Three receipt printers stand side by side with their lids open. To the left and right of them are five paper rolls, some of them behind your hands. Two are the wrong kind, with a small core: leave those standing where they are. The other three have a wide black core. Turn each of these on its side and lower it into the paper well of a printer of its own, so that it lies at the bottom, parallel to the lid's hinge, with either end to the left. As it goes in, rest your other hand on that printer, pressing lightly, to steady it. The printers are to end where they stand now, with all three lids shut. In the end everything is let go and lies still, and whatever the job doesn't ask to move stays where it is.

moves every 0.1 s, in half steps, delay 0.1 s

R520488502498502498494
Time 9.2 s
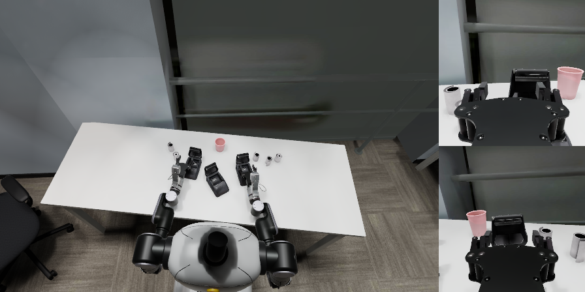C556 R550812427486504599401495486066e574799283 L461811440521500598402500521066e435801296

R538478502494502499494
R581482506490504497495
R611496510487506495500
R626510516487508495500
R622516521487508495500
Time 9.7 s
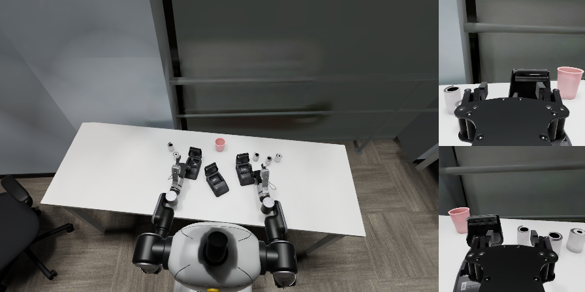C556 R566810429489513599401496489060e580797284 L461811440521500598402500521066e435801296

R605528524485508495500
R587532526487508495500
R551528525492506497500
R528524521494504497500
R509514513
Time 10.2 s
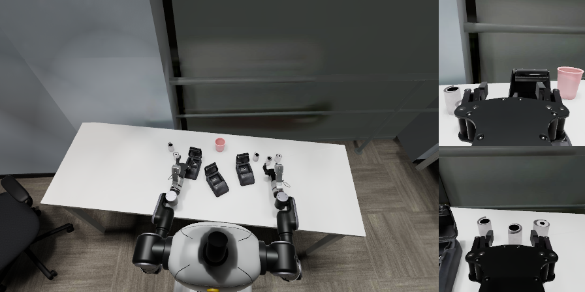C556 R587817434495523597400498496060e587795289 L461811440521500598402500521066e435801296

R503506506
hold
hold
hold
R500512518
R500522538
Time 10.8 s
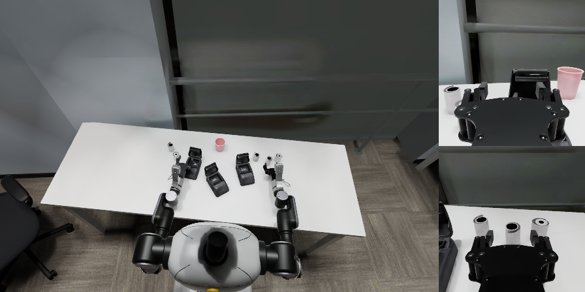C556 R588819436496524597400499496060e587795292 L461811440521500598402500521066e435801296

R497534553
R497540558
R496536547
R497528532
R500518516
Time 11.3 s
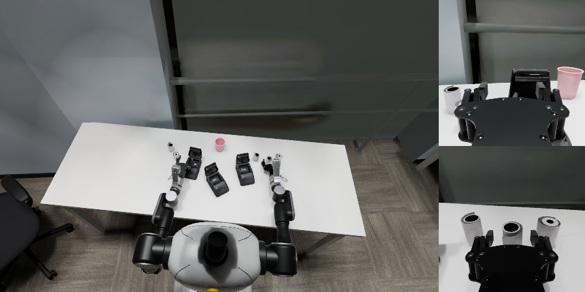C556 R587827447496524597400499496060e584794304 L461811440521500598402500521066e435801296

R499510508
R500504504500500500460
R498502502500500500460
R498500500500500500460
R498500500500500500471
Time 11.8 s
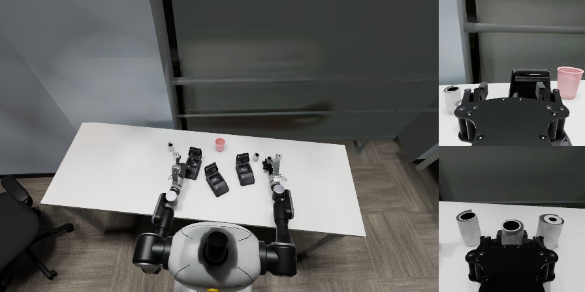C556 R587829449496524597400499496028e583794307 L461811440521500598402500521066e435801296

R498500500500500500475
R498500500500500500475
R498500500500500500475
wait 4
R498486496495492492490 L508484481498502502460
R497470492489484485490 L517470462498504502460
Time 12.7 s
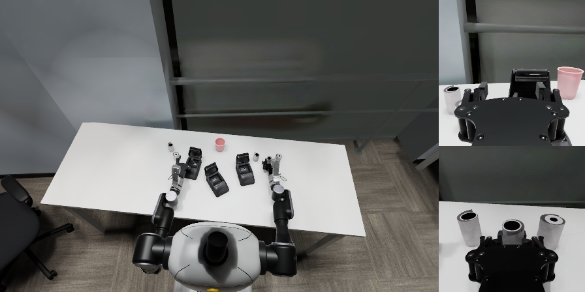C556 R587829449495525597400500495027e585793307 L461811440521501598402500521061e435801295

R488450483483474473490 L551462443498508504460
R476440476481466466490 L584466432496510504465
R461444472478462462490 L610472433494512505476
R455450472478464462490 L617484443494512505491
R447458473479462464490 L620492453496510504500
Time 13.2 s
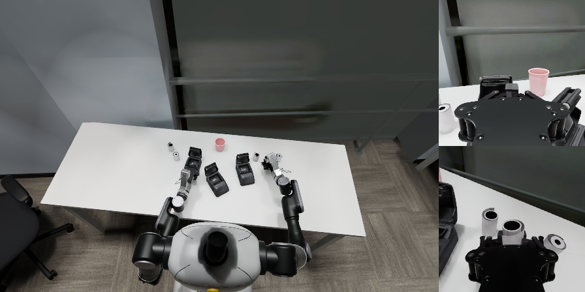C556 R581819443480546587408522467027e598787306 L479803426528505596404497528000e436801286

R447466471479462464490 L622500456496510504500
R449476473478464462490 L623506462494510505500e515502511
R445480473478462462490 L623510466495510507500e514504521
R445484475479462464490 L624514470497512506500
R450488479479462464490 L622520472495512507500
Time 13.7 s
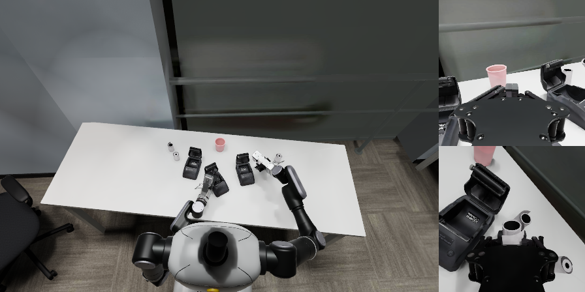C556 R568814435474571566435538434027e609774316 L508805416535511593407493536000e442802287

R450494481476462462490 L619530479495510507500
R456498482476464462490 L617532483497510506500e531502549
R456502484478464462490 L613544487495510507500e528500560
R456506486478464462490 L608552494497510508500
R459512492477464464490 L587558502497508508500
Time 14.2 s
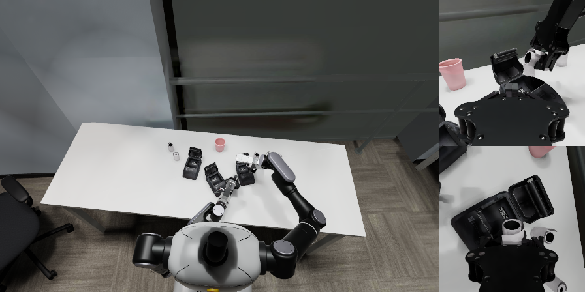C556 R555815428483590540475535410027e607760333 L537814412542517589411489544000e451802296

R463516495476464462490 L565560506495508509500
R476518502479466464490e440436572 L535546511497506506500e501494552
R483518508479466466490e434436564 L521532508e487496551
R503510514485476471490 L507518507
R503508510490484479490 L502516502
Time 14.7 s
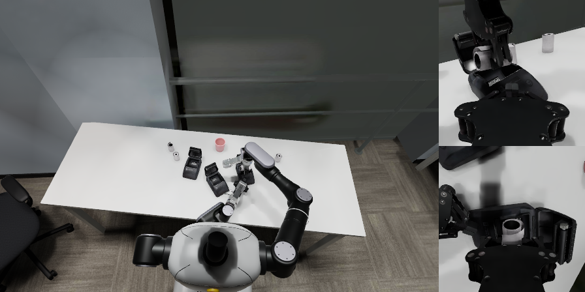C556 R547820427503598519514518403027e593748350 L548826413545522587413486548000e456801306

R507504505495494490490 L500512502
Re495470511 L500510500e486498523
R504498502e501470508 L500508500e484498522
R513496507 L500508500
R506500501 L498508500
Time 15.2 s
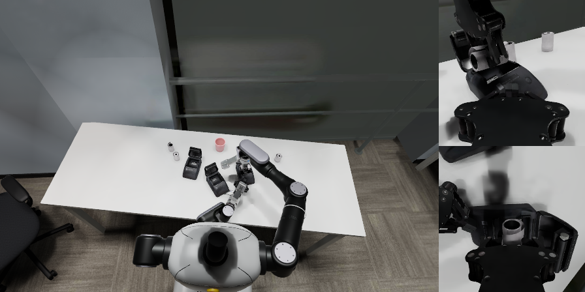C556 R547821428508598516520514403026e588742353 L549827414545521587413486548000e454800310

L498508498
L498508498
L498508498
L498508498
L498508498
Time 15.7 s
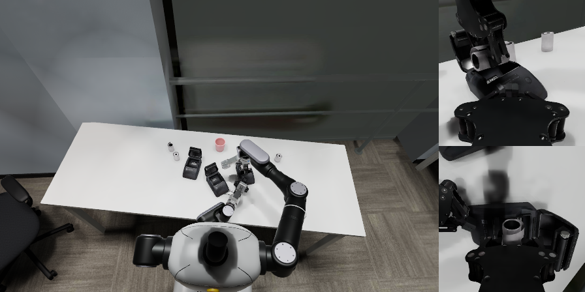C556 R547821428509598516519514403026e589742353 L549827414545521587414486548000e454800310

L498508500
L498506500
L498506498
L498506498
L498506498
R502500502 L498506498
R504500504 L498506500
R504504504 L498506500
R504508504e497478506 L498506498
R504512500e495476507 L498506498
R511510505 L498506498
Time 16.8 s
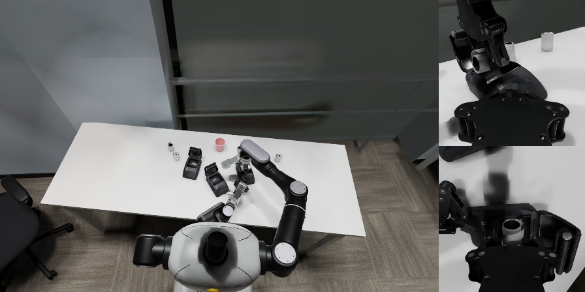C556 R548822428507599515519514403026e588741354 L549827414545521587414486548000e454800310

R504514504501500492490 L498506498
R500516500501500490490 L498506498
R498522498503500488490 L498506500
R500528500503500486490e471490513 L498506500
R500524498501498488490e471484513 L498506498
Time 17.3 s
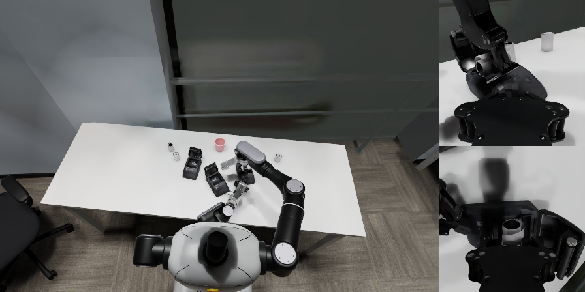C556 R548826429515597518520515403026e585740355 L549827414545521587414486548000e454800310

R504510502501498488490 L498506498
R502502502501500494490 L498506498
L498506498
L498506498
L498506498
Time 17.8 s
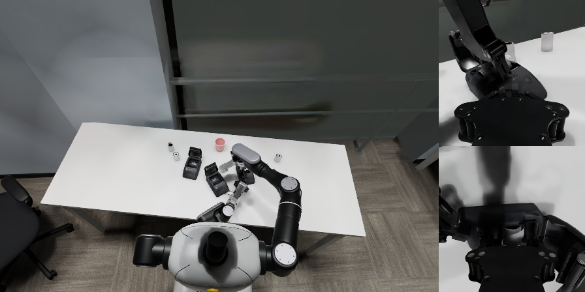C556 R548828429521596518521514403026e581738357 L549827414545521587414486548000e454800310

L498506500
L498506500
L498506498
L498506498
L498506500
L498506500
L498506498
L498506498
L498506500
R500502500500500500516 L498506500
R500502500500500500516 L498506498
R500500500500500500514 L498506498
L498506500
L498506500
L498506498
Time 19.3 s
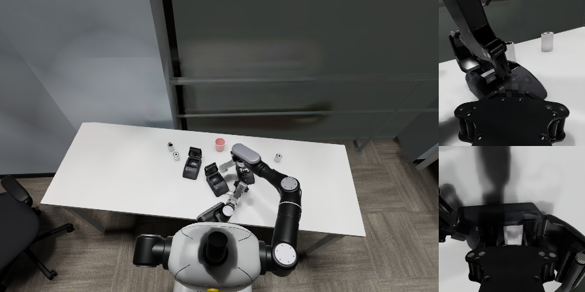C556 R548828429521596519521514403040e582737357 L549827414545521587414486548000e454800310

L498506498
R500476496 L498506500
R501452494 L498506500
R504416496507500505510 L498506498
R504390500515498513510 L498506498e486498519
R496404526519496514523e547438484 L499496494e482498520
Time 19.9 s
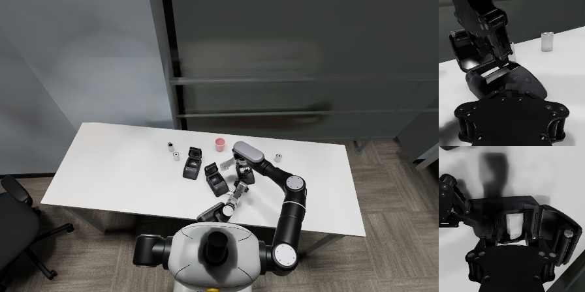C556 R549817427519596520520516403046e586733356 L549827414545521587413486548000e454800310

R486432547519496514518e517456492 L501484488
R486474568519496510511 L492472479
R485502580519498512500 L487458471500498498500
R489534553511500509500 L456458462500496500500
R494550527 L431458454500496498500e425504467
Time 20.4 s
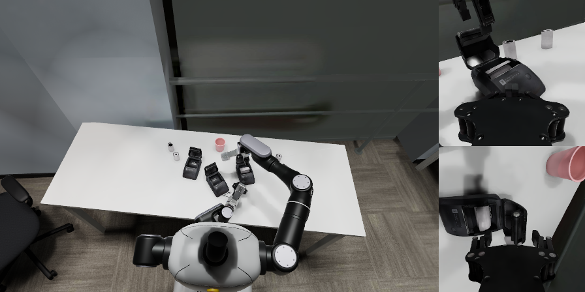C556 R546808441507593535520533408066e590727354 L545824409543524587413485548000e447801309

R503538488 L413472454498496498500e412500462
R508518461 L413476456500496500500
R515504444498498500500 L408482458498494500500
R512504437494496503500 L406486463
R512508437488496503500 L415490472500496498500
